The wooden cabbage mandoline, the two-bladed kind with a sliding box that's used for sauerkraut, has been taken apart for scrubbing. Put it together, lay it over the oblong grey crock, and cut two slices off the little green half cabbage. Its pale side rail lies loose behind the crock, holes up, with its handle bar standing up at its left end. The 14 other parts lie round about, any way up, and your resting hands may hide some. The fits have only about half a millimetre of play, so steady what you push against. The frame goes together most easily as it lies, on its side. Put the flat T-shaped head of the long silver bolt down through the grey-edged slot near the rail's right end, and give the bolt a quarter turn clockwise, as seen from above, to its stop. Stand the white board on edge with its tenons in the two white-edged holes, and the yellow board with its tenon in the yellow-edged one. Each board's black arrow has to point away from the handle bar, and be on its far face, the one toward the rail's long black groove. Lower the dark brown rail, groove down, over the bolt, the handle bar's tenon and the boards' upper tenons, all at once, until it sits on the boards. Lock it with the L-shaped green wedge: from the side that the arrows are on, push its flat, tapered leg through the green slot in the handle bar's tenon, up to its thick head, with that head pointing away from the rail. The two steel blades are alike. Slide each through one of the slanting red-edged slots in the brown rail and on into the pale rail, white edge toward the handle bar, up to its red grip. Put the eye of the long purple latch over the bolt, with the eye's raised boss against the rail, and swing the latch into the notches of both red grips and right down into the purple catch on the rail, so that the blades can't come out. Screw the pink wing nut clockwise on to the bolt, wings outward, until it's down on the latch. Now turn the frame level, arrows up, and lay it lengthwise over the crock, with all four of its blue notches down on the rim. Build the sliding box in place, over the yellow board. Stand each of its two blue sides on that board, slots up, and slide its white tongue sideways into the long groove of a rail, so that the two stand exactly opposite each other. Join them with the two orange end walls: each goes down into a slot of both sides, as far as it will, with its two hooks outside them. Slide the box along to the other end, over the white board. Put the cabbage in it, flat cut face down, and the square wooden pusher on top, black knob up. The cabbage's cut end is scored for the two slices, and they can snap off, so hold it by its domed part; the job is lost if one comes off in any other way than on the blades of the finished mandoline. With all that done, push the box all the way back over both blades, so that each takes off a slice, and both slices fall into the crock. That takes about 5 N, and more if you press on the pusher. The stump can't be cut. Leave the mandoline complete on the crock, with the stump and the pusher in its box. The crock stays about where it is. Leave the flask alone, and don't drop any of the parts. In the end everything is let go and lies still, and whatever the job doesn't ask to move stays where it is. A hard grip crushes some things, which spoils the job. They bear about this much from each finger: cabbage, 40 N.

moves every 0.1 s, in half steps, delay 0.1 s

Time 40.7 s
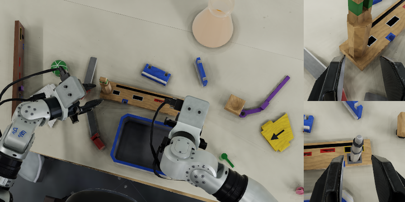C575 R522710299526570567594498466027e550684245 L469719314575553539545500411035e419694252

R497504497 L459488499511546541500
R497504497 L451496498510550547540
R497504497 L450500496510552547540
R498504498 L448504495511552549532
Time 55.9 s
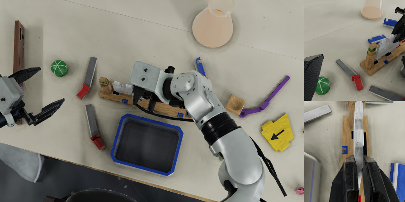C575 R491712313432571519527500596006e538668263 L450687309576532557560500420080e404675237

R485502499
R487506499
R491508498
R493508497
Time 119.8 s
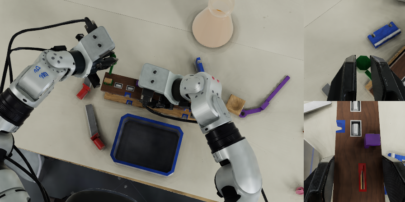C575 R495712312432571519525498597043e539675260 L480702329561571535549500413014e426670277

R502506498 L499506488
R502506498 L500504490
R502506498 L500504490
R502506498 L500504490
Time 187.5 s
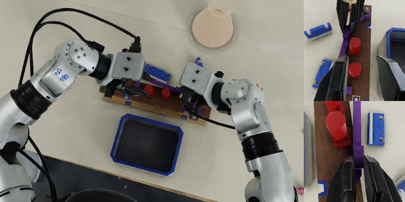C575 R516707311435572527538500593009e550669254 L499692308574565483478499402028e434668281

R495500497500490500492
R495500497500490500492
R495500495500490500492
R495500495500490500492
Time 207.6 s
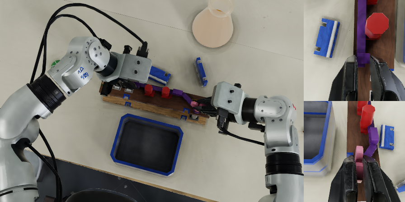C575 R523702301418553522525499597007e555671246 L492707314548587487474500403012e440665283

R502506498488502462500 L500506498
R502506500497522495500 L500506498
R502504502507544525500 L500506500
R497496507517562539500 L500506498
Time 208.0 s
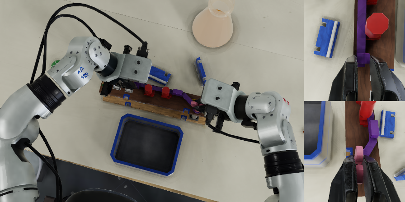C575 R523703301427563525532499595007e557668244 L492707314548587487474500403012e440665283

R500494510517570531500 L500506498
R502494508510576516500 L500506498
R504494507504580509500 L500506498
R505496505500582502500 L500506498
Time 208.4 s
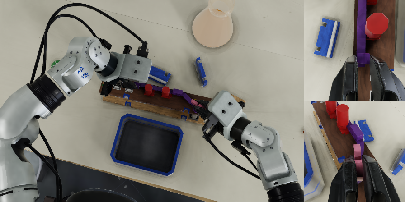C575 R524703303437548561569499572007e561671232 L492707315548587487475500403012e440665283

R505496503500582500500 L500506498
R506498501500582500500 L500506498
R508500498500582500500 L500506498
R509500496498582500500 L500506498
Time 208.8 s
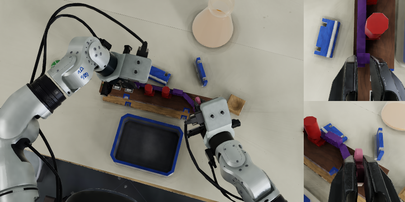C575 R525702304475547585596500528007e560675229 L492707315548587487475500403012e440665283

R511502494498582498500 L500506498
R509504492497552497539 L499506496
R506504490497522497539 L499506496
R503502495499476496525 L500506498
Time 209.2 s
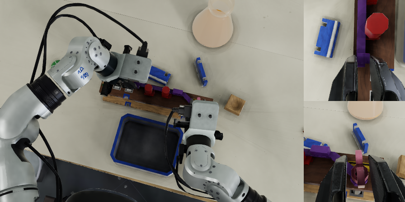C575 R526702304511547587599501488030e555683234 L492707315548587487475500403012e440665283

R489500498500440498506e532460460 L500506498
R489500498502422498500e533448456 L500506498
R487498499502418498500 L500506498
R493496497503418497500 L500506498
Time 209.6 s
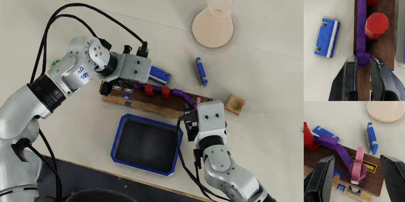C575 R525703303482548586598501521045e559677229 L492707315548587487475500403012e440665283

R493498495502418498500 L500506498
R495498495502418498500 L500504498
R498504492501418496500 L500504498
R504510489493422487500 L499506496
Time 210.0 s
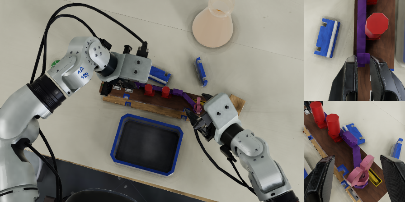C575 R523701303441546567575501566045e561672231 L492707315548587487475500403012e440665283

R501512487485422479500 L501504496
R507516486479432461500 L500504498
R515522484475440450500 L500506498
R515522484479444441500 L500506498
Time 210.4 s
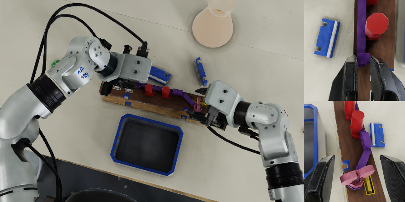C575 R522700303425558532537498593045e557670243 L492707315548587487475500403012e440665283

R515520486483446440500 L500506498
R518518488488446437500 L500506498
R518516490495444438500 L500506498
R519512494503444436500 L499504496
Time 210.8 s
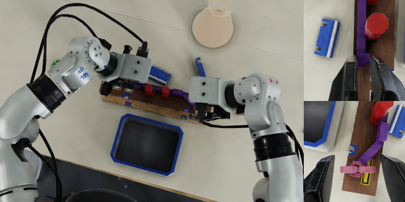C575 R522702301444583503502497600045e551664253 L492707315548587487475500403012e440665283

R518508496507444437500 L500504498
R516508499514444440500 L500506498
R512506499516440443500e485460514 L500506498
R510504500518436451500e489462506 L499504496
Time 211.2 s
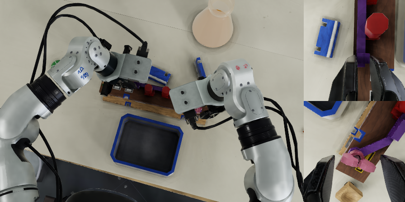C575 R525702301477597495467497594045e547659258 L492707315548587487475500403012e440665283

R508504498518432459500 L499504496
R510508498511428477500 L500506498
R508500500508422488500 L500506498
R507496503503418497500 L500506498
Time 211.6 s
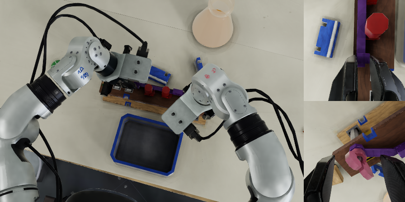C575 R525703300498600499430499571045e545655260 L492707315548587487475500403012e440665283

R501496504502414498500e473486518 L500506498
R501496504502416500500e466486522 L500506498
R506498501502416498500 L500506498
R509502496499448496500 L500506498
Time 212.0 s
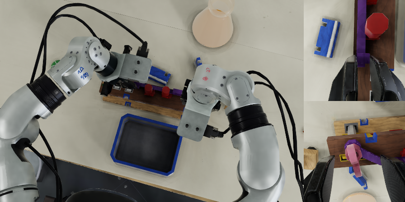C575 R524703301497600500404497528045e541654262 L492707315548587487475500403012e440665283

R512498497501476496500 L500504498
R508496500 L500504498
R505496503 L499506496
R507496503 L499506496
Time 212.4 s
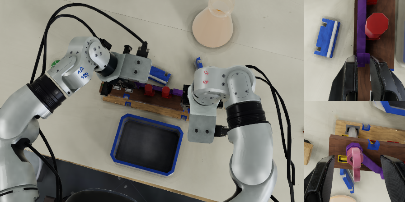C575 R524703300497600499401497510045e539654264 L492707315548587487475500403012e440665283

R507496503 L500504498
R507498503 L500506498
R504498501 L500506498
L500504498
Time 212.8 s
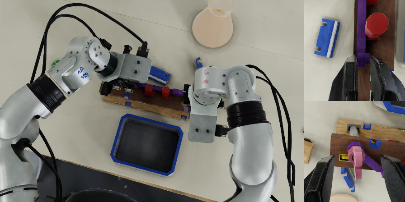C575 R525703301498600500401498511045e539654264 L492707315548587487475500403012e440665283

L500504498
L500506498
L500506498
L500506498
R500498502498502500500 L500506498
R501498504496504501500 L500504498
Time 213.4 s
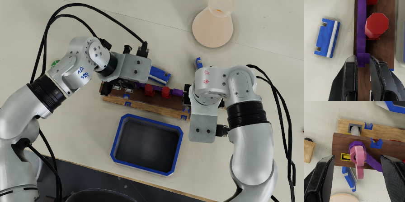C575 R525703301499600500401499511045e538654264 L492707315548587488475500403012e440665283

R501498504496504501463 L499504496
R496500501498502500463 L499504496
R498502500500500500477 L501504496
R496502499 L500506498
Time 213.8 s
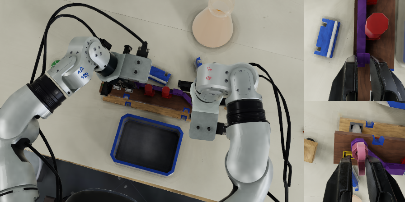C575 R526702301498600498401499513010e537654265 L492707315548587488475500403012e440665283

L500506498
L500504498
L500504498
R502500502500528500500 L500506498
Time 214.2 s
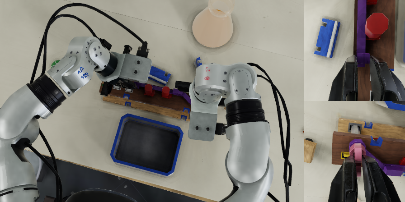C575 R525703301499600498401499513007e537654264 L492707315548587488475500403012e440665283

R502500502500556500500 L500506498
R498502498498574500500e528474480 L500504498
R495504497496578501500e519472484 L500504498
R495504497496580501500 L500506498
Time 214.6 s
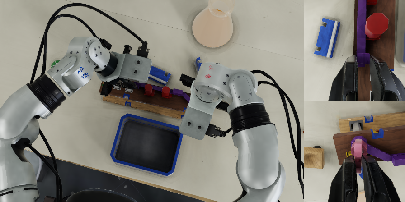C575 R526702302499600500410499543007e541651262 L492707315548587488475500403012e440665283

R497508495497582503500 L500506498
R497506497493578508500 L500504498
R497502497490576512500 L500504498
R494500499484568528500 L500506498
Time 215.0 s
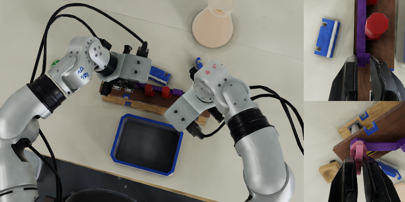C575 R526703301497600498439500579007e543649260 L492707315548587488475500403012e440665283

R493500497478564542500 L500506498
R492498500481560553500 L500504498
R490496502486558556500 L500504498
R489496504492556557500 L500504498
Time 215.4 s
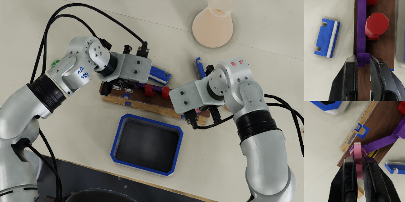C575 R526704301473596492473500596007e545652259 L492707315548587487475500403012e440665283

R487494505496556556500 L500506498
R487494505500554557500 L500504498
R484494503502554559500 L500504498
R483494506508552558500 L500506498
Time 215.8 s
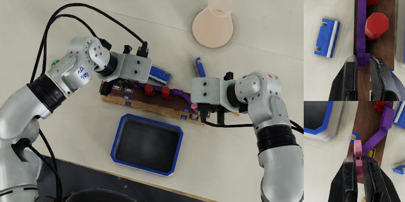C575 R525703301443582505508500600007e552656253 L492707315548587487475500403012e440665283

R481492508512552557500 L500504498
R483492508518554553500 L500504498
R484492510522556553500 L500504498
R484492510518562535500 L500506498
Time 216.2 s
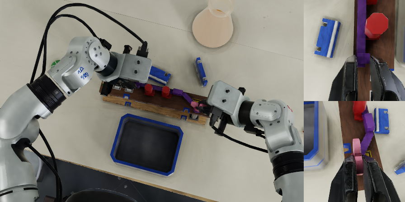C575 R525703302427559534542500591007e558659243 L492707315548587488475500403012e440665283

R488492511512568518500 L499506496
R490494508504564507500 L499504496
R491496506501556506500 L499504496
R491496506501552506500 L499506496
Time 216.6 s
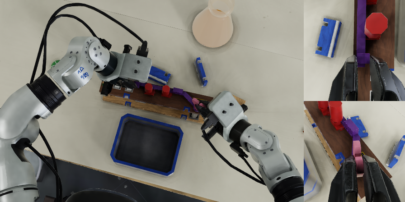C575 R525703303442550564574500567007e562658235 L492707315548587488475501403012e440665283

R493496504503550503500 L499506494
R495496503503550503500 L499506494
R494496501501550504500 L500506492
R496496501500550502500 L498506492
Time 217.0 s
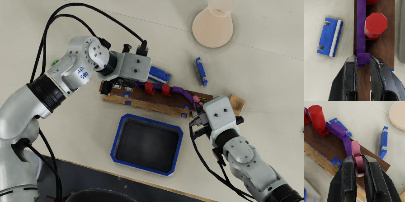C575 R525703304465549580591499541008e562658233 L492707315548587489476501403012e440665283

R498496500500550502500 L498506492
R496494501502532502500 L500506492
R496494499503514503500 L500506492
R496494501 L498506492
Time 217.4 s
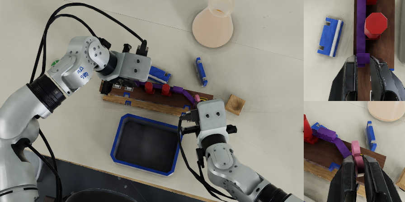C575 R526703304486550586599498517008e562660235 L492707316549587489476502403012e440665283

R494494501 L498506492
R494494501 L499506494
R494494501 L499506494
R494496501 L499506494
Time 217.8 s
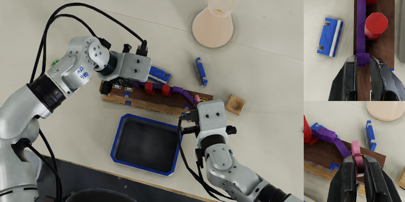C575 R526703303487550586599499516008e562660235 L492707315548587489476501403012e440665283

R495496503 L501504494
R495496503 L501504494
R496496501 L499506494
R496496501 L499504494
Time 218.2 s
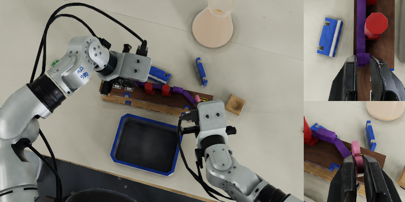C575 R526703303487549586599499515008e562661235 L492707315548587489476501403012e440665283

R496496501 L501504494
R496496501 L501504494
R498496500 L499506494
R498496500 L499504494
R498496500 L499504494
R498498500 L499506494
L499506494
L499506494
L499504494
R497498503500498502514 L501504494496502501514
R495498503500498502514 L500506492496502501511
R503498493497502497508 L495494495498502500508
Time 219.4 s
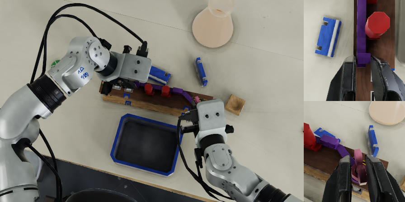C575 R524701304484546587598501517017e562660235 L492708315548587488475501403018e440665283

R510500481493504495500 L489480498
R514488470493504495500 L482464500
R517480466491504496500 L477450505
R517474474498494498500 L483428508501500496500
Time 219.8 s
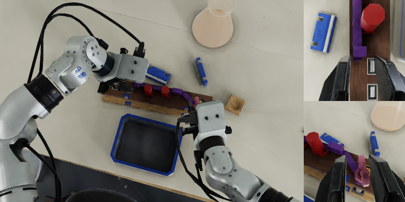C575 R524697302484545588598501518022e562658233 L489707314546588486475498403023e439664283

R515474484506484499500 L491414506501500494500
R522484495518466496500 L477388507499498488500
R527494500527454494500 L459370511499496484500
R539510502526446486538 L434368514497496476514
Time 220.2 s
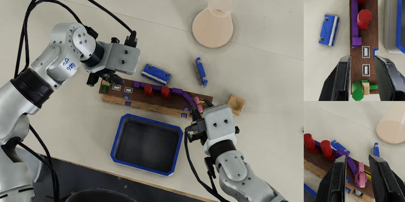C575 R524690301469536588594499534022e563653227 L485693315547587485474497403023e437658282

R541518501522442479538 L421378513498500470514
R544528503512442471524 L417452512497500466507
R542538503501444467506 L426520510497500466500
R546544502488450462500 L460578505498502474500
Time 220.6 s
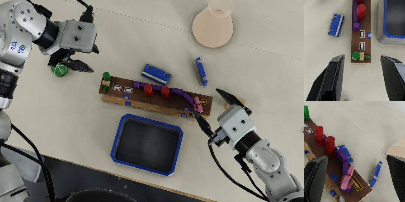C575 R527690301439528574573483566059e563656228 L471681317559579483477496403036e431654280

R548542504479452460500 L491588504506502480500
R546546506467458460500 L507586505509502486500
R546552506457466462500e478524568 L517578504508502488500
R542556505450474466500e469526574 L520558506508502490500
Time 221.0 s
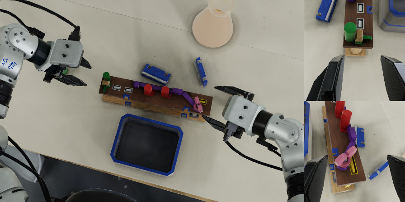C575 R530696302425549544538477590060e560659238 L467701316565573480476495403036e427665278

R540558506447482471500 L512546510507498492500
R526546507461492482500 L510540510507498494500
R529536504475504487500 L508540509505498497500
R524524499486508493500 L504528509505498497500
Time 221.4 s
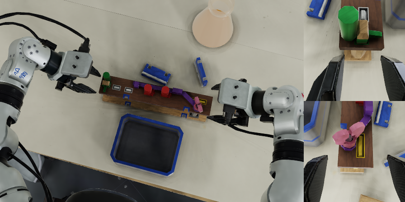C575 R532704303429568517520495598060e554664251 L470712316568571481475497403036e430671278

R516512501493508497500 L502518508
R513506501496510499500 L500504508
R509504502498508500500 L500496508
R509504502496510501500 L502490508
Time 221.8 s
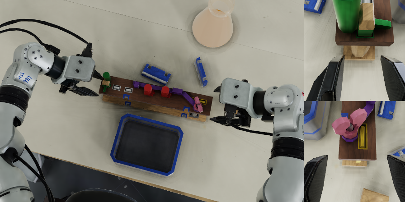C575 R533706302430570515519498598060e552664252 L470717316568571481476498403036e431674278

R513504503496510499500 L502490508
R511504502496508501500 L501488506
R507500503 L500488508
L501490506
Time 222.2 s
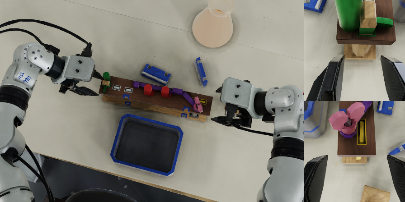C575 R535707302431571516522499597060e552664252 L470717316568571482476498403036e432674279

L501492506
L501494504
L500496502
hold
